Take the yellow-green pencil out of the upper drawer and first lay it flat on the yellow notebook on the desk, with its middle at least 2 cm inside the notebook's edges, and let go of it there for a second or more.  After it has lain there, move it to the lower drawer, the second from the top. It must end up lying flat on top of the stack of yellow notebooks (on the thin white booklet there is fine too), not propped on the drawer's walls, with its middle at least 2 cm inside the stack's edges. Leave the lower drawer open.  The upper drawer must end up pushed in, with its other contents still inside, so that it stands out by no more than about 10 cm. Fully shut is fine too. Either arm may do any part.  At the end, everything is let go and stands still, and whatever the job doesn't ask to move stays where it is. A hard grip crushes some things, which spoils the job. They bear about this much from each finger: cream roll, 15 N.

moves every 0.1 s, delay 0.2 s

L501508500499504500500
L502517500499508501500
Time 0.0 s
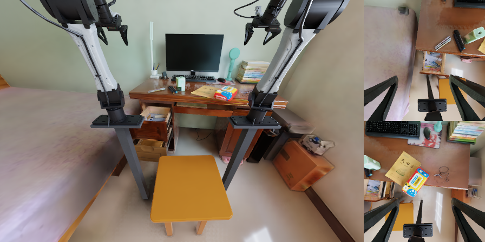C534 R595497430501586550600499500098 L416500427499588547600501501098

L506537501498518501486
L509550500498528502486
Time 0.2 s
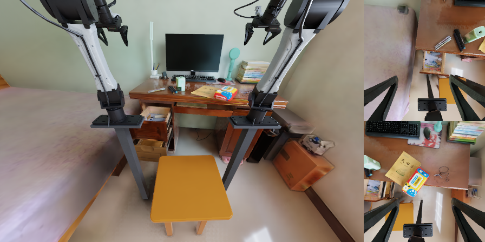C534 R595497430501586550600499500098 L416502427499589546600501500098

L513559497498536503482
L515563497499540503488
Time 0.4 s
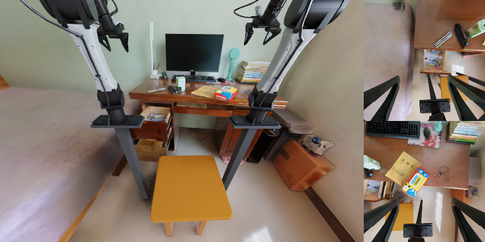C534 R595497430501586550600499500098 L416510428502590543600502492088

L516564498500543503483
L517564498501544504489
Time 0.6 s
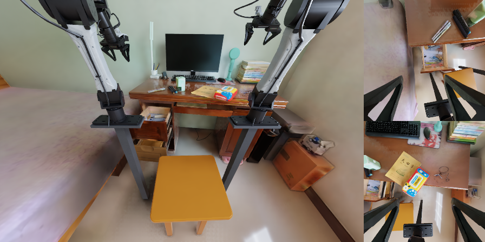C534 R595497430501586550600499500098 L417521428508592539597502476076

L516566499501544504484
L516571499499544504488
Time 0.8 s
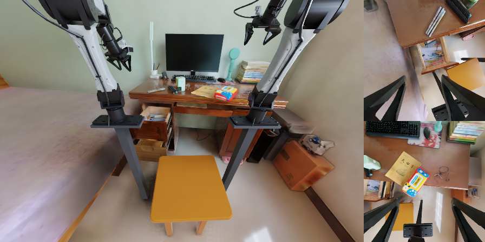C534 R595497430501586550600499500098 L419533427514592536590503457065

L516574498498544503484
L516575498498545503489
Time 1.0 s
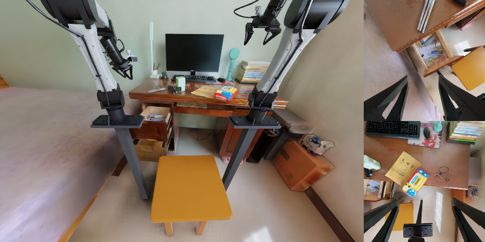C534 R595497430501586550600499500098 L420545427518593532580505440054

L517576497498545503486
L518577497498545503490
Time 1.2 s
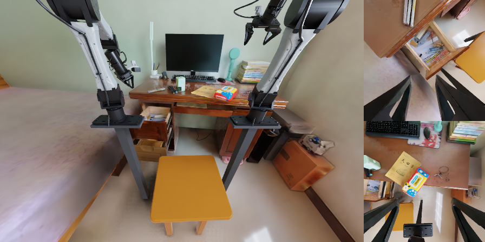C534 R595497430501586550600499500098 L421558428522594525566505425044

L517579496497544502487
L515581496496544503491
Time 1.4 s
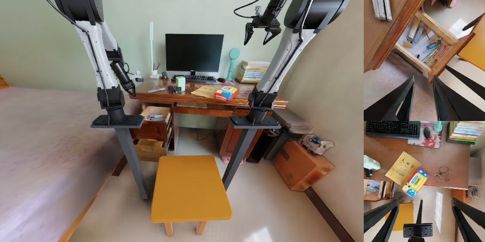C534 R595497430501586550600499500098 L423572428524595518548504413034

L513582494495542503490
L511581495495541504494
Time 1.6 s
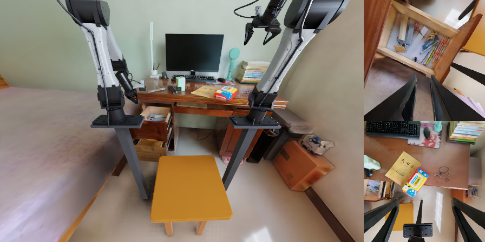C534 R595497430501586550600499500098 L425586428526596510529502404026

L506573499495532504500
L502566503496524504500
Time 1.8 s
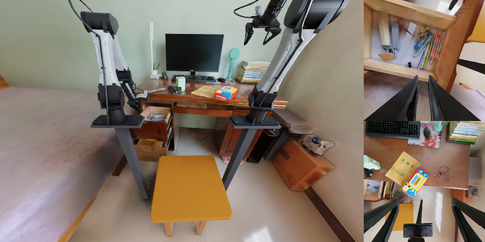C534 R595497430501586550600499500098 L427601425527596499509497400019

L499553502496515503500
L498544501496509503500
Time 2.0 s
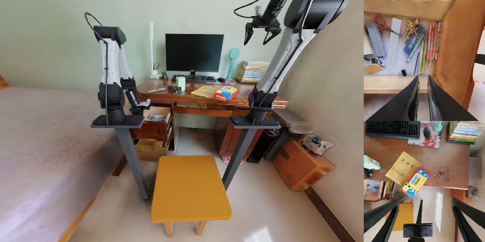C534 R595497430501586550600499500098 L429614423524596490493492401018

L499530503497505502500
L500521505499504501500
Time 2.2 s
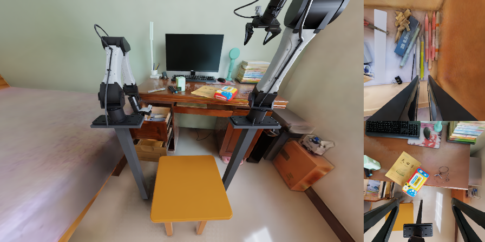C534 R595497430501586550600499500098 L428623422522596485487488402018

L500511507501503500500
L501505507502503500500
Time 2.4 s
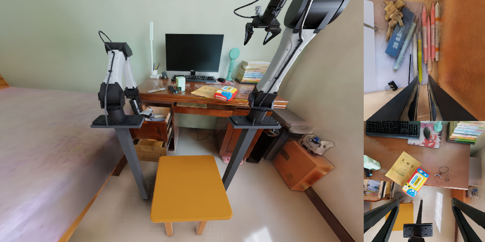C534 R595497430501586550600499500098 L428628421521596482485485402018

L501503507
L501502507
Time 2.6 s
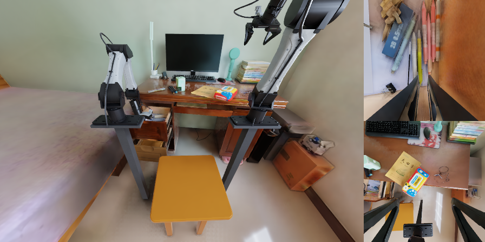C534 R595497430501586550600499500098 L428629421521596481484484403018

L501502507
L501502506
L501502505
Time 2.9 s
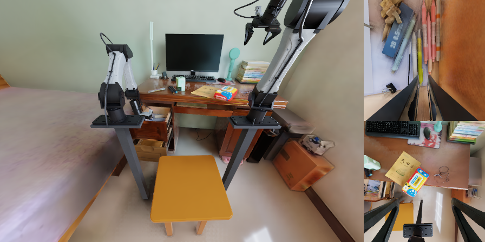C534 R595497430501586550600499500098 L428629422521596481484484403018

L501502502
hold
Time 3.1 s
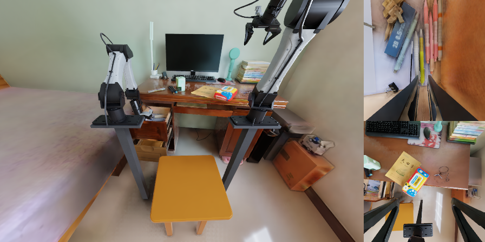C534 R595497430501586550600499500098 L428629423520596482483485403018

hold
hold
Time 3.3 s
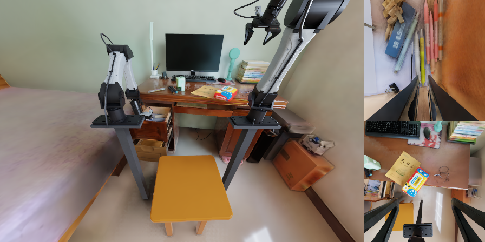C534 R595497430501586550600499500098 L428630423520596482482486403018

hold
L501502499
L502504497
L502507496
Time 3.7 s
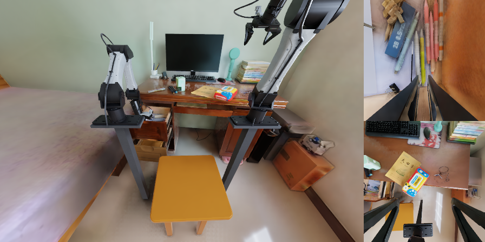C534 R595497430501586550600499500098 L428630423520596482482486403018

L502509495
L501511494
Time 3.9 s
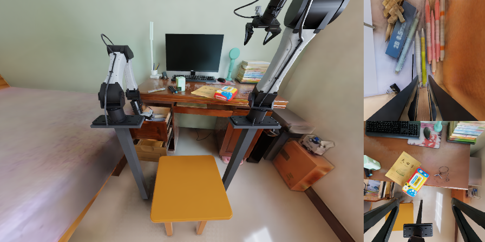C534 R595497430501586550600499500098 L428631423520596483482487403018

L501511496
L500510498
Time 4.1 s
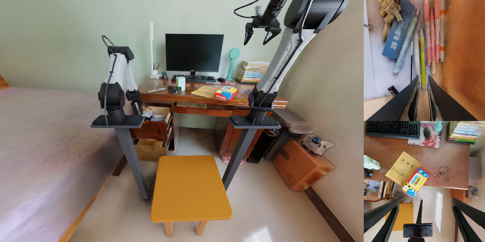C534 R595497430501586550600499500098 L428632422520596483482486403018

L500510498
L500509498
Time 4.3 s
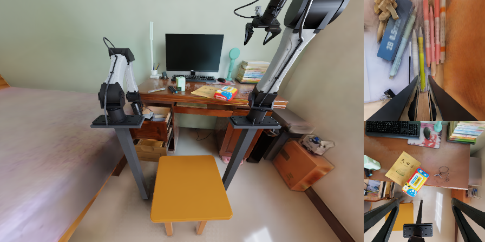C534 R595497430501586550600499500098 L428634422520596482482486403018

L500509498
L500506498
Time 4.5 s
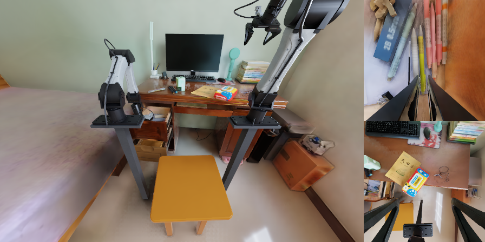C534 R595497430501586550600499500098 L428636422520596482482486403018

L500506499
L500506499
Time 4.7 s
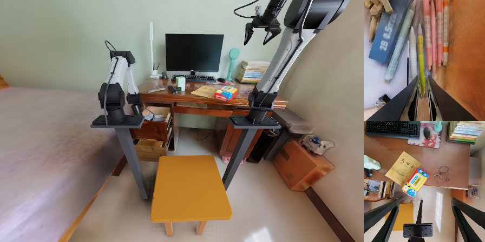C534 R595497430501586550600499500098 L428638421520596482482486403018

L500507499
L500505498
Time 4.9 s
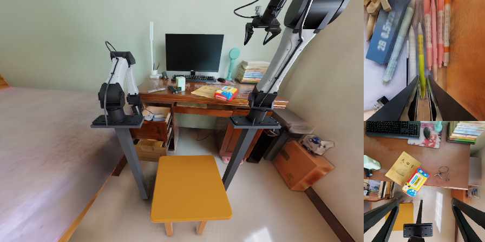C534 R595497430501586550600499500098 L428639421520596482482486403018

L500502498
L500502499
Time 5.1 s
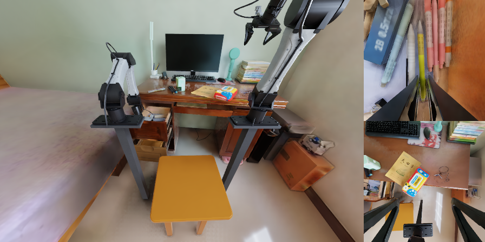C534 R595497430501586550600499500098 L429640421520596482482486403018

L500502498
L500502498
L500502498
L500502498
L500502498
R494507497501499500500 L500501498499499500483
R488513495502499500500 L500500498499499500483
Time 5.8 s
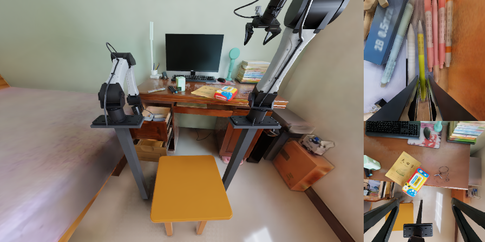C534 R595497430501586550600499500098 L429640421520596482482486403018

R473528487506497500490 L500499498499499500492
R462536480510497500490 L500499498499499500493
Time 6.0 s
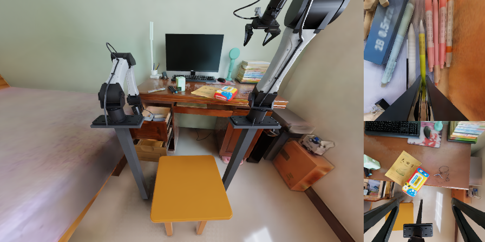C534 R594499431500587549600499501098 L428640422520596483482486403009

R455546472511498501488 L500495502500499500493
R455550473511500502492 L500489505
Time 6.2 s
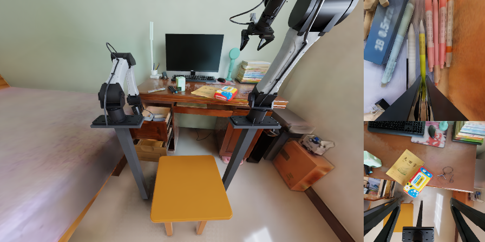C534 R589505429498585553600498506091 L428640422520596483482486403009

R457554474510502503488 L501464509503499499493
R459555475509504503491 L501439514506499499492
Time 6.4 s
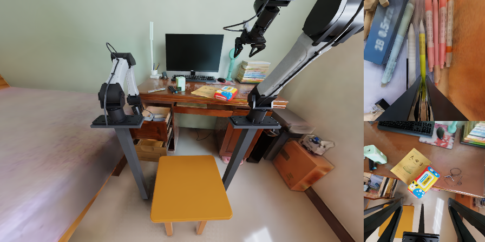C534 R579513425494581558599498513083 L428640422520596483482486403009

R461554477510506503488 L505418521510498498492
R463553479511507503492 L509411524513497498492
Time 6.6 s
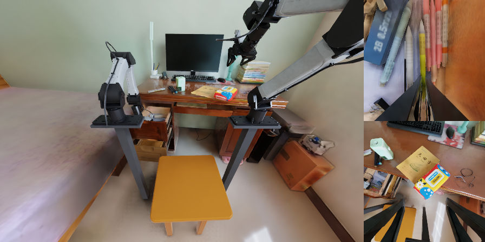C534 R569523420490578562598498519075 L429636420520596481482485403009

R466553481512508503488 L528418514510492497492
R467552482513509504492 L544427506506487496492
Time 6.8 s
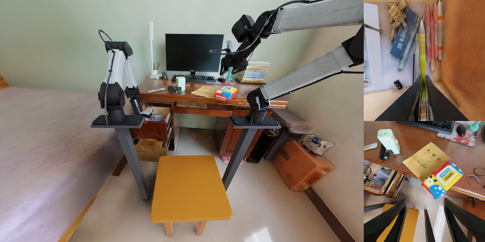C534 R559534415486575564597498524068 L429623425520597487482491402009

R467550484514509505488 L560437500502481495492
R467552485514509505492 L566443497500476495492
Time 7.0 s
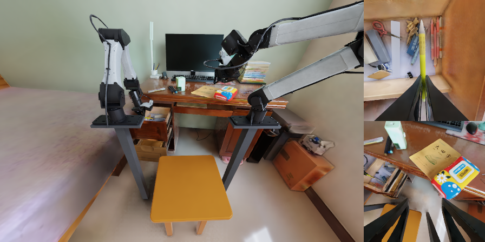C534 R550544410482572567596498528060 L433610428520598493482497402009

R468552485514508504488 L568445496499472495492
R467551484514507504491 L567445495499470495492
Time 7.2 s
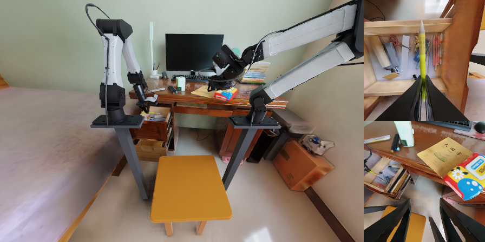C534 R542554406479567571596499529052 L443600428521598496487499401009

R466550485515506505488 L565445497499469494492
R464549486515505506492 L566443502500468494492
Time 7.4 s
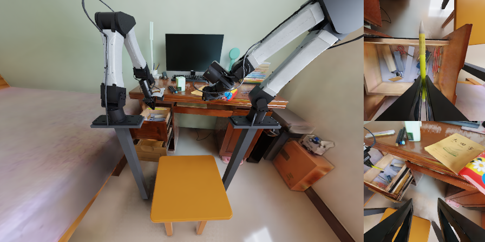C534 R533564403478563574595498531044 L454593427522598498496499400009

R461548488515504505489 L568443511501468495492
R451543489515503507492 L569444514502467495492
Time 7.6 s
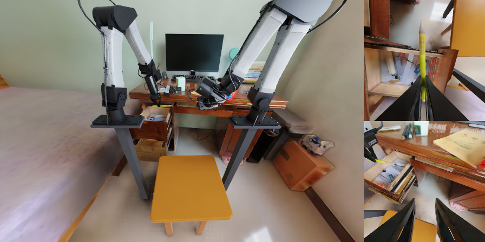C534 R526575399476559577595497531036 L465586426524597500507498400009

R444541491515503509489 L569450519503467495492
R443542492515502509492 L568455522502467496492
